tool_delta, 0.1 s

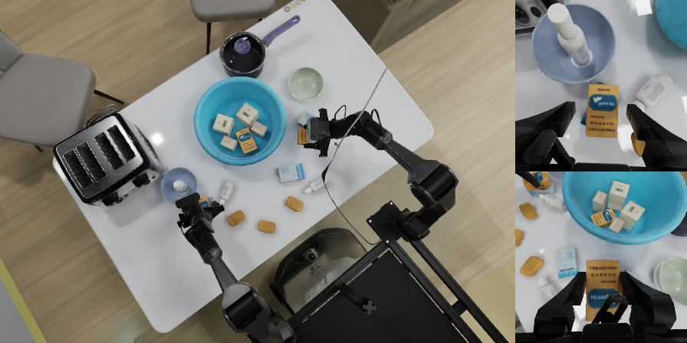R 165 1123 305, -55 84 3, 1 -3 100, 49. L -198 1201 67, -14 92 36, 94 0 35, 78. Camera 1258, 0 99 16, 100 0 0

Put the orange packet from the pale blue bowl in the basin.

R533507491493502510495 L503501511500502501501
